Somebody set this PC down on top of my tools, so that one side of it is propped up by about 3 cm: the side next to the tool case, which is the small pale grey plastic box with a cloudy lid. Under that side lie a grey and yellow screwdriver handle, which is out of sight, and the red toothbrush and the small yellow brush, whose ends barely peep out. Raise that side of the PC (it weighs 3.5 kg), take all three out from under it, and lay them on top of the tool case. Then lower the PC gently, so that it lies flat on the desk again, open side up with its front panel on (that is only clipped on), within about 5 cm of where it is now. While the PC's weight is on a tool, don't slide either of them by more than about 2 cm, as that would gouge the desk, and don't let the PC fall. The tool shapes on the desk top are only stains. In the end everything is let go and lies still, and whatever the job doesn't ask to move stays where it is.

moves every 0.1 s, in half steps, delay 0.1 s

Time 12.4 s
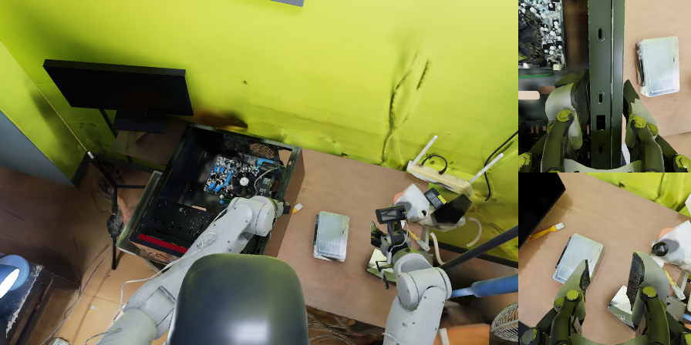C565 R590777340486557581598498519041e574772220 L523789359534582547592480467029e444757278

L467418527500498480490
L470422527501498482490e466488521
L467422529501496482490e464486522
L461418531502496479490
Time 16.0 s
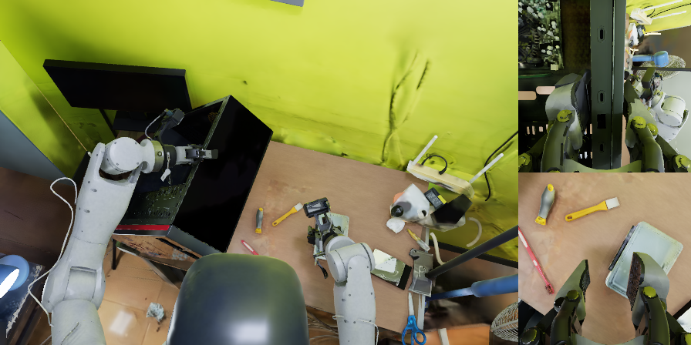C565 R550804344480577561595500532041e565774229 L475748377578554532562424480028e402741286

L494472509
L498474507
L499476508
L499476508
L499476506
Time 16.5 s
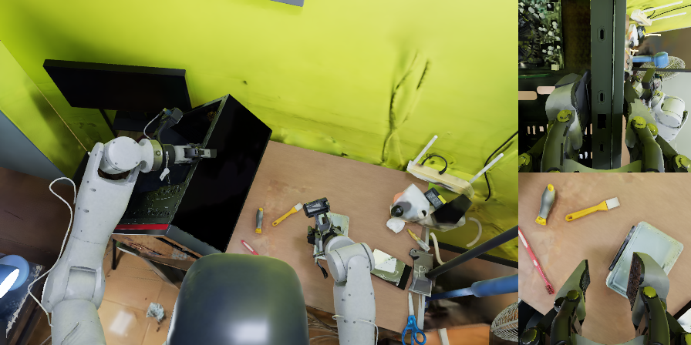C565 R549804344480577561595500532041e565774229 L474748378578554532562424480028e402740286

L499476506
L499476506
R483514490495492496500 L501476504
R464526482491486494500 L501476504
R451536474486480491500 L499476506
R447540472484476489500 L499476506
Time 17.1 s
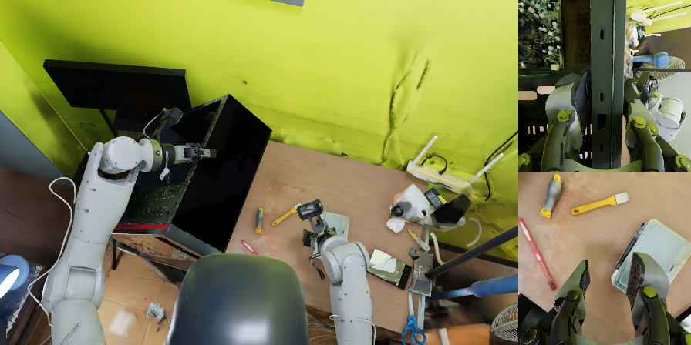C565 R545807342478580556593499538041e565774230 L474748378578554532562424480028e402740286

R454532479488480494500 L499476506
R453532477488480494500 L501476504
R448536474486478491500 L501476504
R453532477487482492500e507496520 L499476506
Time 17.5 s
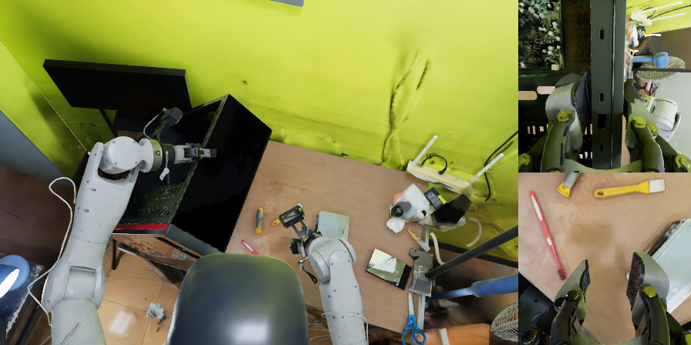C565 R535814337475586545586498551041e565774233 L474748378578554532562424480028e402740286

R454532479490482493500e508496521 L499476506
R455540476487478490500 L501476504
R454540475486480491500 L501476504
R451538481490484493500 L499476506
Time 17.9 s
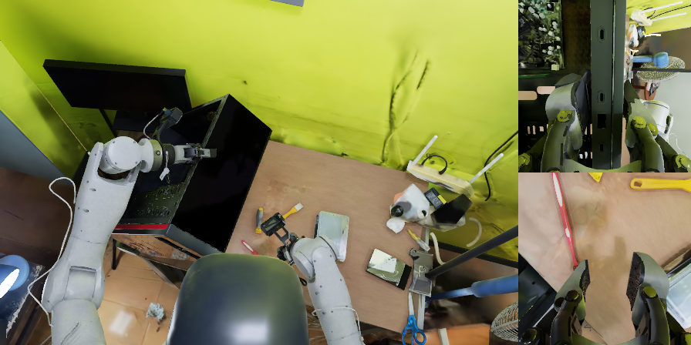C565 R525822333475591534578498563041e564773237 L474748378578554532562424480028e402740286

R454538485494488495500 L499476506
R456536485493490498500 L501476504
R466528488493492498500e498498517 L501476504
R478516494496494498500e505496514 L499476506
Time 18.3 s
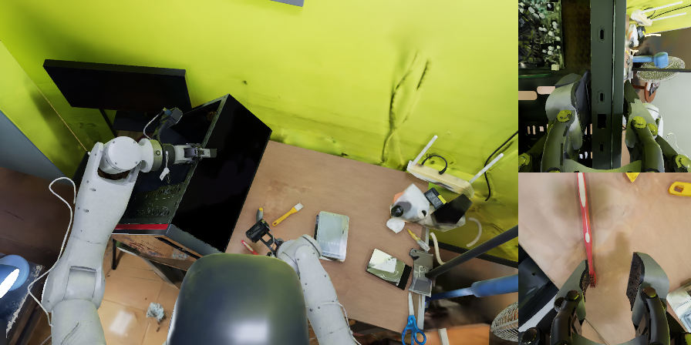C565 R517829330476593527573499569041e561773239 L474748378578554532562424480028e402740286

R486514498 L499476506
R489516498 L501476504
R486516495 L501476504
R488512497 L499476506
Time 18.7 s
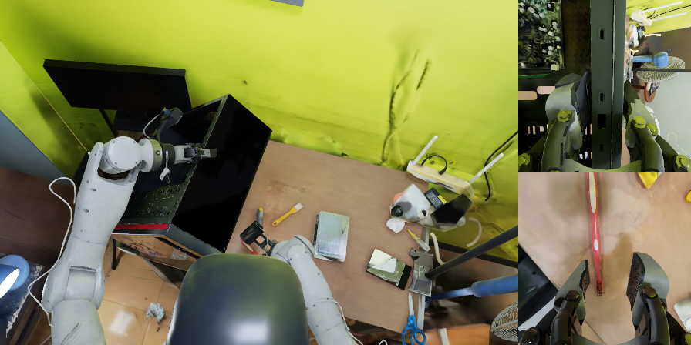C565 R513832329476594525571499570041e561773241 L474748378578554532562424480028e402740286

R490512497 L499476506
R490512497499498498500 L501476504
R489510496 L501476504
R489510498 L499476506
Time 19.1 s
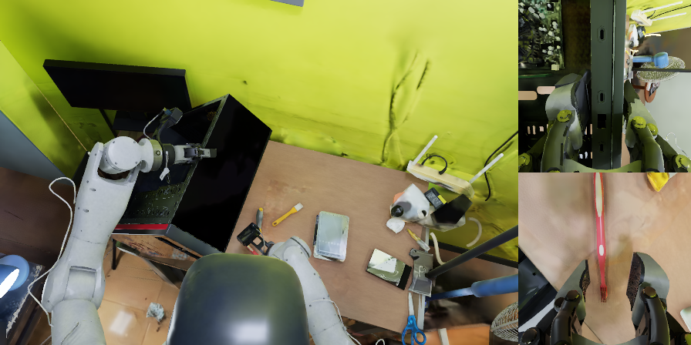C565 R511834329476594525571499570041e560773242 L474748378578554532562424480028e402740286

R494506499e508498507 L499476506
Re509498506 L501476504
L501476504
L499476506
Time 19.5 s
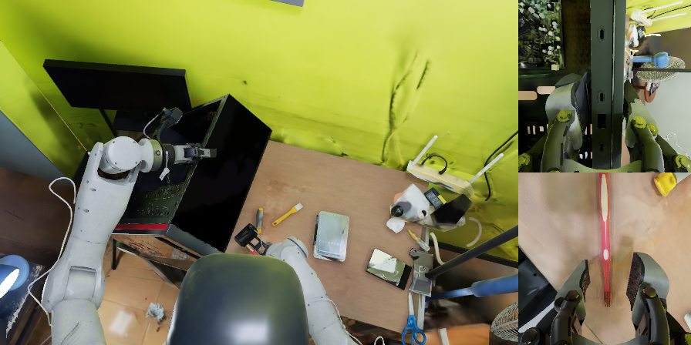C565 R510835328476594525571500571041e560772243 L474748378578554532562424480028e402740286

L499476506
L501476504
L501476504
L499476506
L499476506
R497506500 L501476504
R496510501500498500500 L501476504
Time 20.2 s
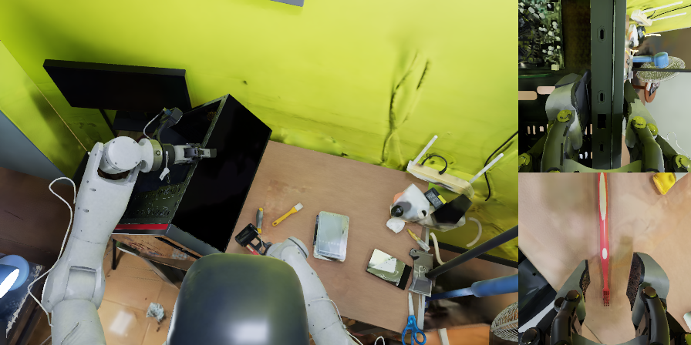C565 R510835329476594525571499571041e560772243 L474748378578554532562424480028e402740286

R496516501 L499476506
R496512501498498501500 L499476506
R494510499 L501476504
R496512501500498500500 L501476504
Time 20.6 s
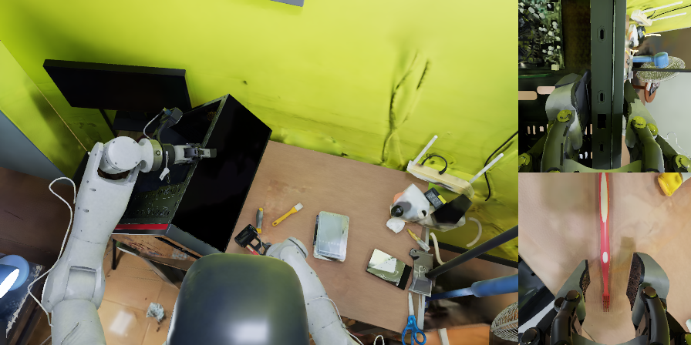C565 R510837329476594524570500572041e560772243 L474748378578554532562424480028e402740286

R496514501 L499476506
R494514499 L499476506
R494514499 L501476504
R496514501500498500500 L501476504
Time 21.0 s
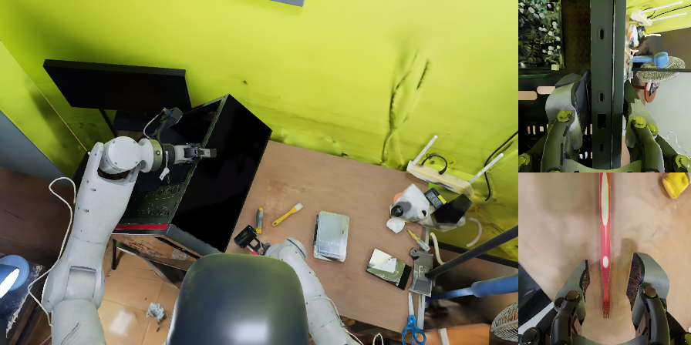C565 R509840329476594524569499572041e560772244 L474748378578554532562424480028e402740286

R496514501 L501476504
R496514501 L501476504
R496514501 L501476504
R497516500 L499476506
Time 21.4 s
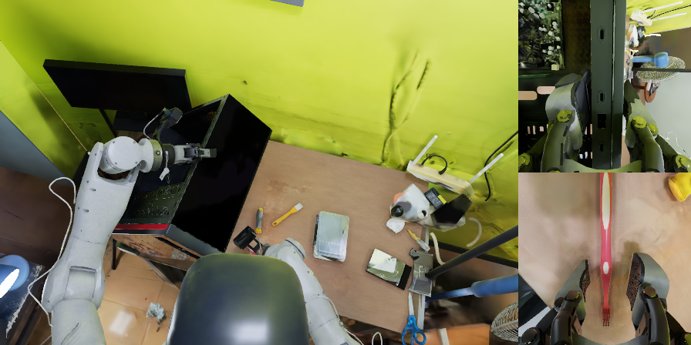C565 R509843329476594524569499573041e560772244 L474748378578554532562424480028e402740286

R497514500 L501476504
R497514500 L501476504
R500500500 L501476504
R500500500500500500500 L501476504
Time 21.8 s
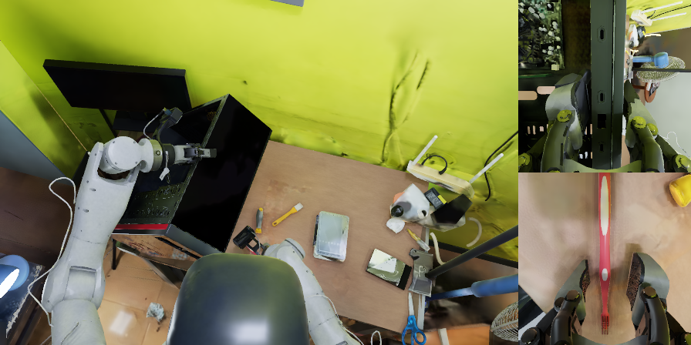C565 R508844330475594525569499573041e559772245 L474748378578554532562424480028e402740286

R500498500 L501476504
L501476504
L501476504
L501476504
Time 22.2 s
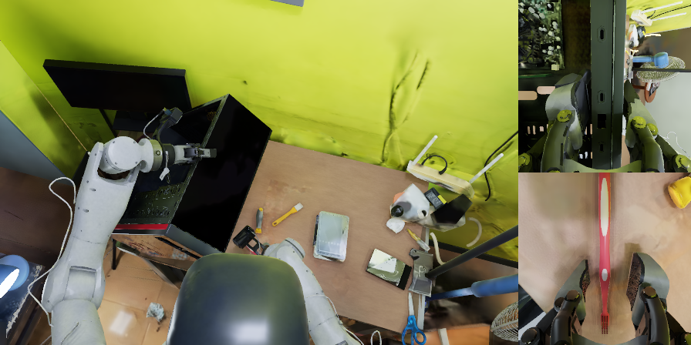C565 R508844330475594525569499573041e559772245 L474748378578554532562424480028e402740286

L501476504
L501476504
L501476504
L501476504
R500500500500500500460 L501476504
R500500500500500500460 L501476504
R500500500500500500472 L501476504
R500500500500500500492 L501476504
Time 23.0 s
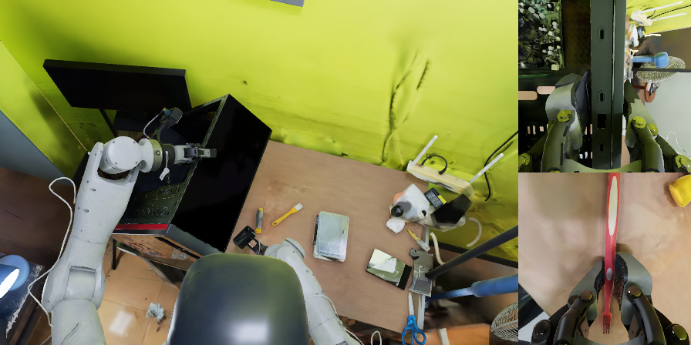C565 R508844330475594525569499573009e559772245 L474748378578554532562424480028e402740286

R500502500500500500492 L501476504
R500502500500500500492 L501476504
R503480498 L501476504
R509458496 L501476504
R510444500 L501476504
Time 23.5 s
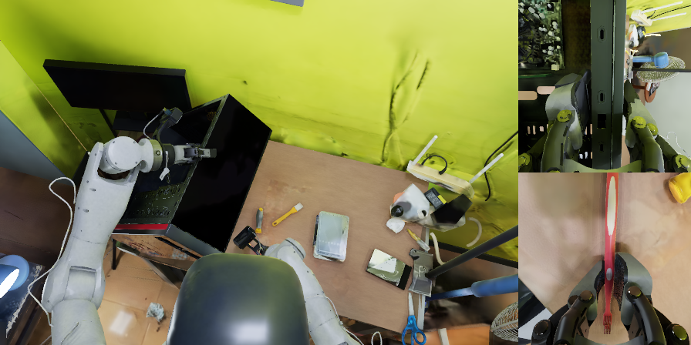C565 R509842329475594524569499573009e560772244 L474748378578554532562424480028e402740286

R512446499 L501476504
R506468501 L501476504
R501488502 L501476504
L501476504
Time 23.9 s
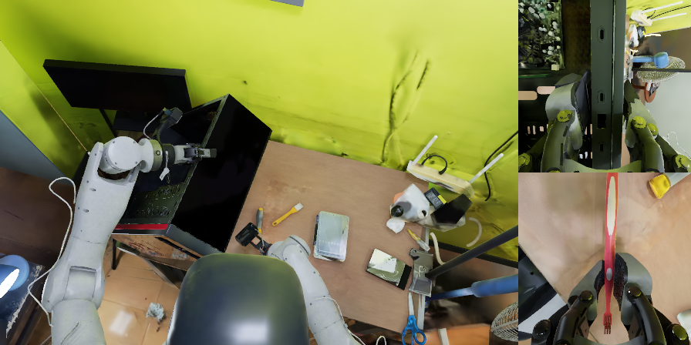C565 R511833329475594525569499573009e561772243 L474748378578554532562424480028e402740286

L501476504
L501476504
L501476504
L501476504
L501476504
R526480498500510500492 L501476504
R552460499500520500492 L501476504
R568460507500526500492 L501476504
R570468510500528500492 L501476504
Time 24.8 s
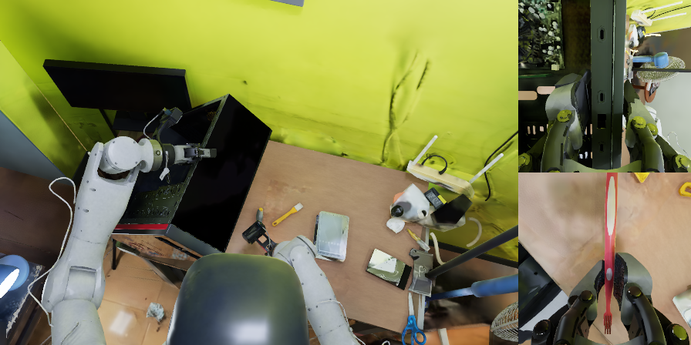C565 R517829329477594526575499566009e563772241 L474748378578554532562424480028e402740286

R567474510500526500492 L501476504
R566482515500528500492e529496496 L501476504
R570490520500532500492e530494500 L501476504
R564492522502526499492 L501476504
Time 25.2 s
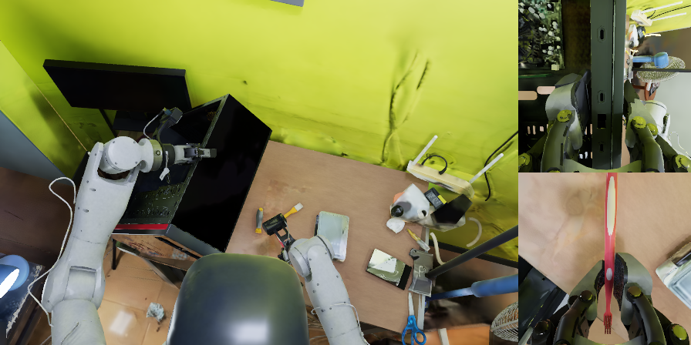C565 R530824331483594530587500550009e567772239 L474748378578554532562424480028e402740286

R562492523502526499492 L501476504
R565494524500530500492 L501476504
R560496520500526500492 L501476504
R561496522500526500492 L501476504
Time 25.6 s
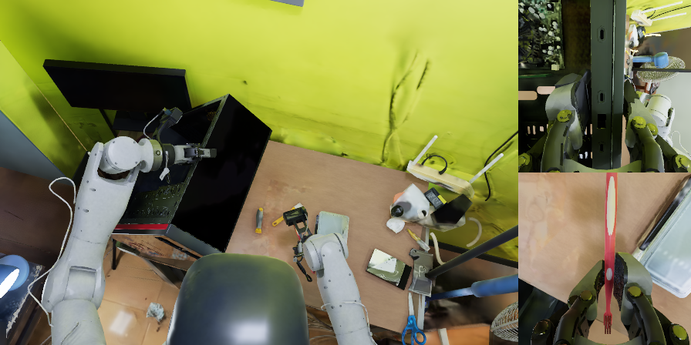C565 R543823335489594533595500532009e570772239 L474748378578554532562424480028e402740286

R568496524500530500492e522492513 L501476504
R561496522500526497492e525490514 L501476504
R564496522500526497492 L501476504
R568496524500530500492 L501476504
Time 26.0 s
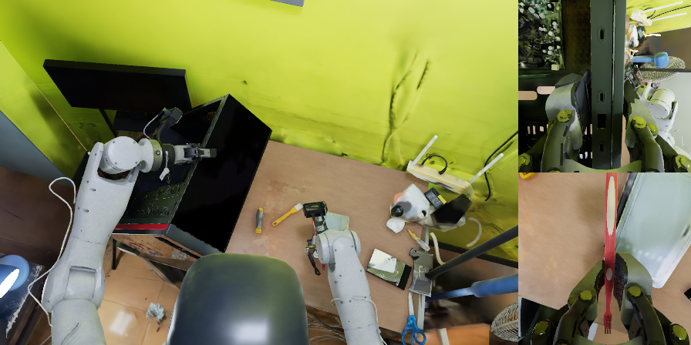C565 R555823339495594534599500513009e573771241 L474748378578554532562424480028e402740286

R562496523500526500492 L501476504
R560504523500524500492 L501476504
R557512520500526500492 L501476504
R554514519499524498492e515490516 L501476504
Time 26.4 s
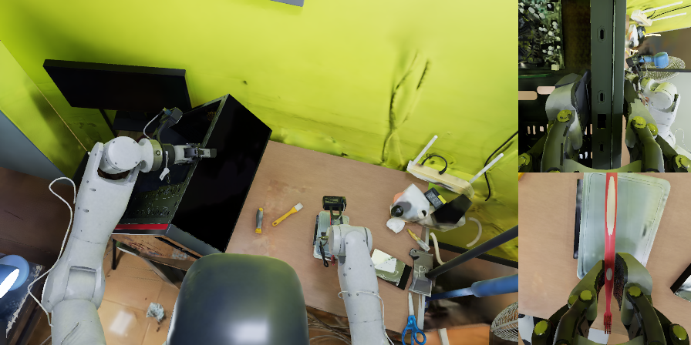C565 R567823343502594534600500495009e574770244 L474748378578554532562424480028e402740286

R534510515500516500492e518490514 L501476504
R523514510502506499492 L501476504
R514522505 L501476504
R510526503499502498492 L501476504
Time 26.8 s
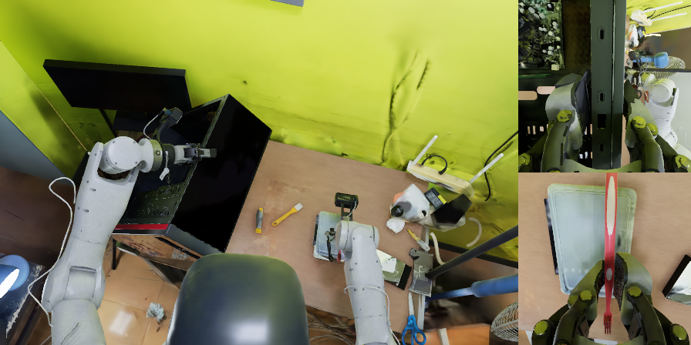C565 R573826345505594534599500486009e576768245 L474748378578554532562424480028e402740286

R508522501 L501476504
R504516502 L501476504
R501514504 L501476504
R501514504 L501476504
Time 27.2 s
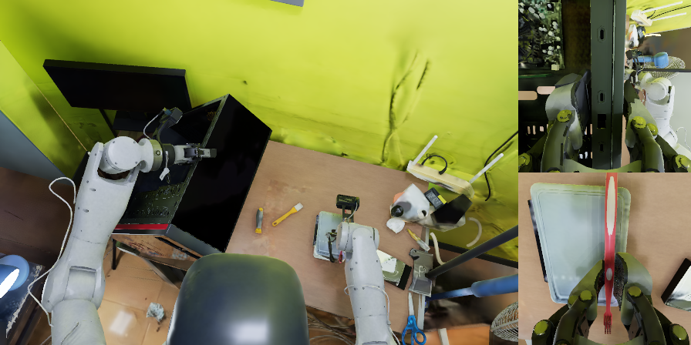C565 R575830345506594533599499485009e576768246 L474748378578554532562424480028e402740286

R502514503500502500492 L501476504
R501512502e510496503 L501476504
R500506503e510496503 L501476504
R502502503 L501476504
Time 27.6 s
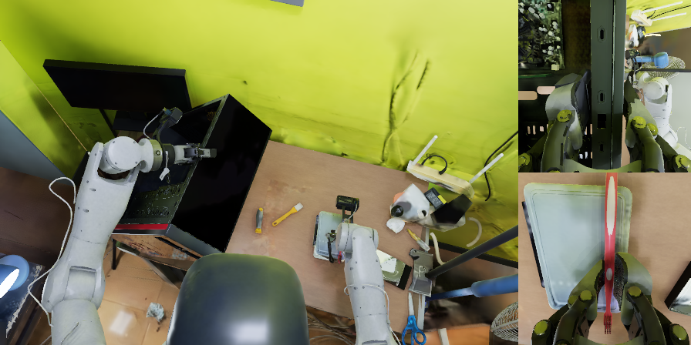C565 R575832345506594533599500484009e576768246 L474748378578554532562424480028e402740286

L501476504
L501476504
L501476504
L501476504
L501476504
L501476504
R500500500500500500540 L501476504
R500500500501500502540 L501476504
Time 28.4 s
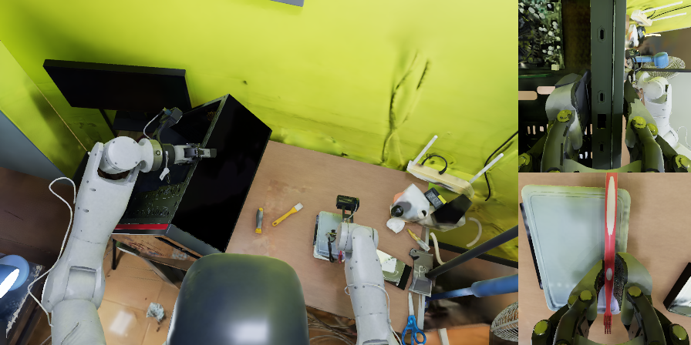C565 R576832346506594533599499484013e577768246 L474748378578554532562424480028e402740286

R500500500501500502532 L501476504
R500500497500500500512 L501476504
L501476504
L501476504
